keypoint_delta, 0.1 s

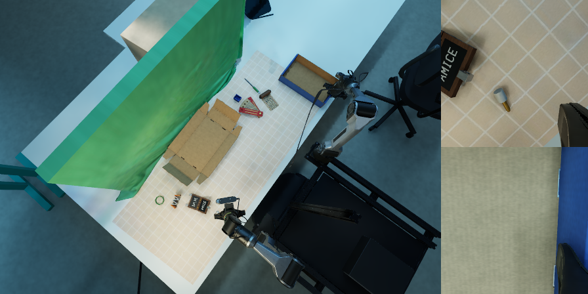R 677 1175 577, 13 98 13, 80 -2 -61, 8. L 46 1075 -90, -1 98 20, 99 -1 13, 0. Camera 1218, 0 98 21, 100 0 0

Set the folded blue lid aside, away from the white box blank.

R498503500505500495492500506 L500500500
